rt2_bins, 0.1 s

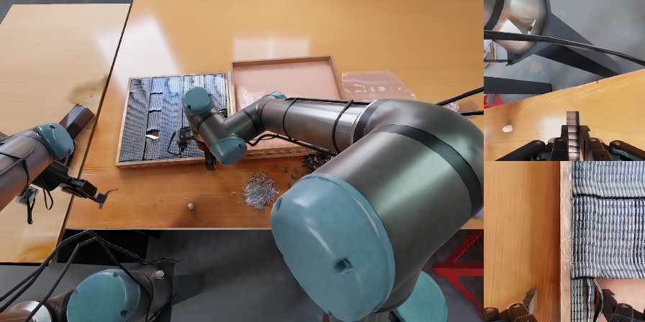R 416 131 16, 0 0 -100, 100 5 0, 72. L 255 451 87, -23 -54 -81, 16 80 -58, 16. Camera 48 24 787, 42 1 -91, -1 -100 -2

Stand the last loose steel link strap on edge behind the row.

0 127 128 128 128 128 128 46 130 126 129 120 127 117 255
